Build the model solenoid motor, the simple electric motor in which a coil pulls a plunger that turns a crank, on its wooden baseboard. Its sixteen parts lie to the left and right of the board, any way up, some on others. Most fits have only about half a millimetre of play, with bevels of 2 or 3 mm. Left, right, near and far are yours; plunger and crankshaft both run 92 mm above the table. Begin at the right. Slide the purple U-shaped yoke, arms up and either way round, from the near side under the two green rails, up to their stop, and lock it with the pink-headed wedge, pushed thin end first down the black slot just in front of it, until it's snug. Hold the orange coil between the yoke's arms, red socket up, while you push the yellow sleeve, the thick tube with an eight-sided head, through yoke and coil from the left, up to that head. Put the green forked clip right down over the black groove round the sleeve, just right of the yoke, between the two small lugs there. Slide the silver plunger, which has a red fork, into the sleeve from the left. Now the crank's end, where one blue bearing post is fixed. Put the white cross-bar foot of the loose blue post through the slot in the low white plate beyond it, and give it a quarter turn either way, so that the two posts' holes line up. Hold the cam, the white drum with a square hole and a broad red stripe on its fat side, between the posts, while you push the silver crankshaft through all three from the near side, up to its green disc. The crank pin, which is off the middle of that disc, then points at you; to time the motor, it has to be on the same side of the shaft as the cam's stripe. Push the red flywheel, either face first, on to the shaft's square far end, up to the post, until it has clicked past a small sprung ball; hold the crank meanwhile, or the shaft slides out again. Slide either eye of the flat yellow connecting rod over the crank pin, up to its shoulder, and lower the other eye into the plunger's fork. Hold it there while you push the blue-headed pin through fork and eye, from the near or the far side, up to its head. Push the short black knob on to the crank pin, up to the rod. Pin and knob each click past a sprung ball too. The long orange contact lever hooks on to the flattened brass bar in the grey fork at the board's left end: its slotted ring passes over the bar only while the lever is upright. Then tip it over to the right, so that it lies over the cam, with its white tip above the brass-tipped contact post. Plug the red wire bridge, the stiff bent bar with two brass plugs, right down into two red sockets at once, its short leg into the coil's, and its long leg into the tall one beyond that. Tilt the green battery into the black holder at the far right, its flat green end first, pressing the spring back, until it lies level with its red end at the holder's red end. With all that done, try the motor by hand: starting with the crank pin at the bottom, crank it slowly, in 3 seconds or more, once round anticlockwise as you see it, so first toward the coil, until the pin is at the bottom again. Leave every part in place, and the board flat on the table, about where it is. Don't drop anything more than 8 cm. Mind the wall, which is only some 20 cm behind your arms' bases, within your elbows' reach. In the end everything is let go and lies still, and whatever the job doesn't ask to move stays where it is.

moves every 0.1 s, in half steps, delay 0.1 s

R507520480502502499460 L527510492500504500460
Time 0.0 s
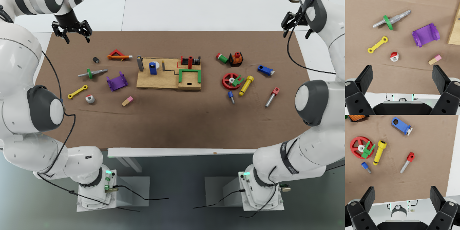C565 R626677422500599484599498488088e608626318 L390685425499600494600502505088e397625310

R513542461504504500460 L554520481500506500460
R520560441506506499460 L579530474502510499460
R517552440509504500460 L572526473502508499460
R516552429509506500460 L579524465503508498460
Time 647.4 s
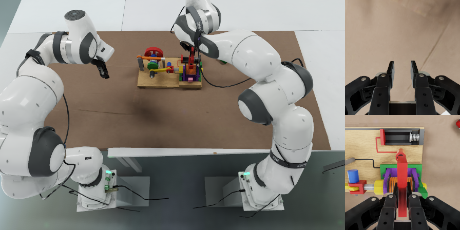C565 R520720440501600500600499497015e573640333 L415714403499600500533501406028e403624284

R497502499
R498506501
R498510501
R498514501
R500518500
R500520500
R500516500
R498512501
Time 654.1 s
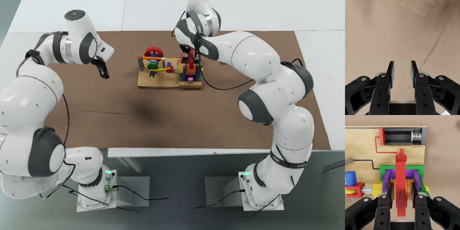C565 R520724439499600501600501497031e573639333 L415714403499600500533501406028e403624284

R510416501497518502500
R521432504495534503500
R526454506494548506500
R529478507492556507500
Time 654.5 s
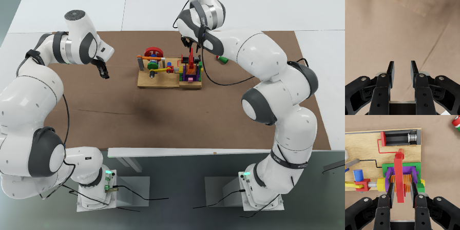C565 R522714440498600501599502490031e576638332 L415714402499600500533501406028e403624284

R528492505491558509500
R529500502491560512521
R532502500491562512521
R534504499492562514520
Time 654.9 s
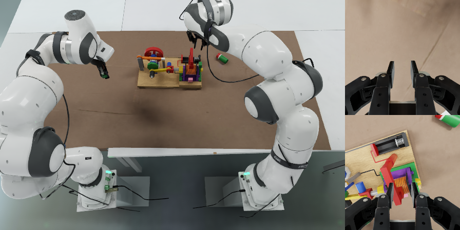C565 R528712443495600500593505464039e578637332 L415714402499600500533501406028e403624284

R535506501493562516505
R538510502494562515500
R540512503495562516500
R541516504494562517500
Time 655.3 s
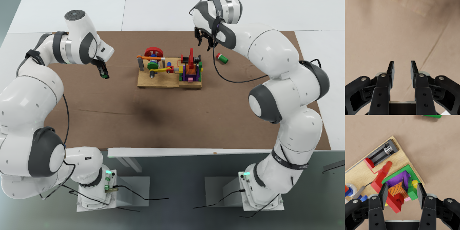C565 R536713444491600500579508440052e581635331 L415714402499600500533501406028e403624284

R543516503494562517500
R545518507494562517500
R545520507493562516500
R546522509493562516500
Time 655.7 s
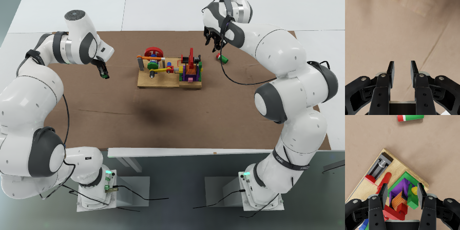C565 R544717446486599502559510420052e585633330 L415714402499600500533501406028e403624284

R546524509495562516500
R545526511495562516500
R544526510495562516500
R544528510494562517500
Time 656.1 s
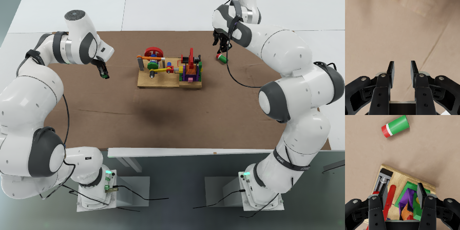C565 R553721448482598505533511406052e587632329 L415714402499600500533501406028e403624284

R544528512495562516500
R543528515495562516500
R541530516495562516500
R538530515495562516500
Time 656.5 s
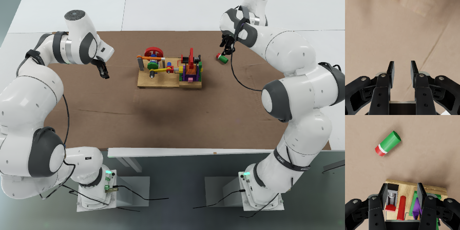C565 R562727450479597509505511401052e589632329 L415714402499600500533501406028e403624284

R539530517495562516500
R538530518495562516500
R534532520495562516500
R531534522494562515500
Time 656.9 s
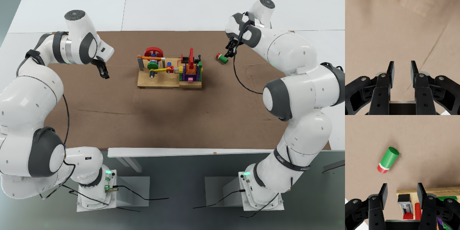C565 R569732452476596514477508403052e590632330 L415714402499600500533501406028e403624284

R529536523496562514500
R526538527495562512500
R524540530495562512500
R518542531496554509500
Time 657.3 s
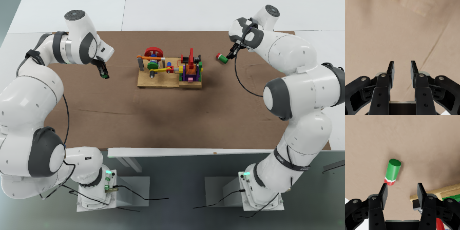C565 R574737453475595519450504413052e590632330 L415714402499600500533501406028e403624284

R511540533498544508500
R506536531498534505500
R502530529497528504500
R498524529499520503500
